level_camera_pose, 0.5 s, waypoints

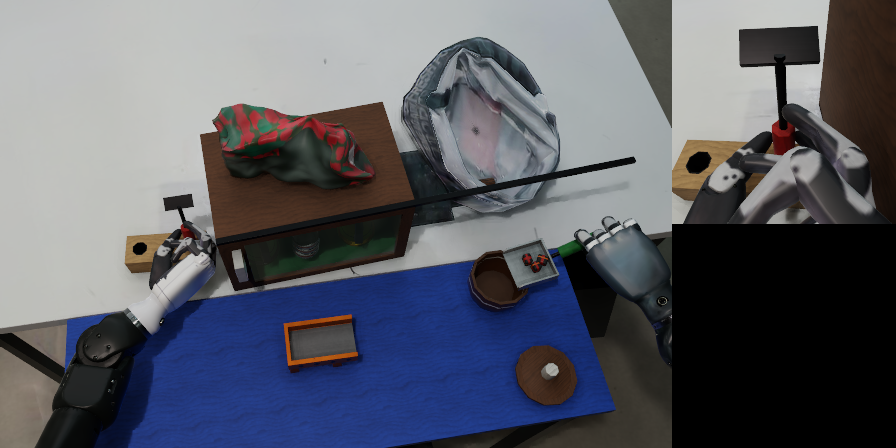R 370 846 414, -52 76 40, -59 -66 47, 15, tips -74 91 150, -80 131 160, -83 101 130, -110 121 131, -97 103 84. L -235 875 448, -18 43 89, 98 7 16, 16, tips 65 101 153, 69 141 158, 74 111 130, 101 133 132, 88 112 84. Camera 957, 0 89 46, 100 0 0
R593712353448576540441434547015t500500500i500500500m500500500r500500500l500500500 L441719362482543589598507516016t500500500i500500500m500500500r500500500l500500500

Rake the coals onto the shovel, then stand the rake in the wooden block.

R588705353471584547424450542000 L441720362482542589598504518033t500497501i501505501
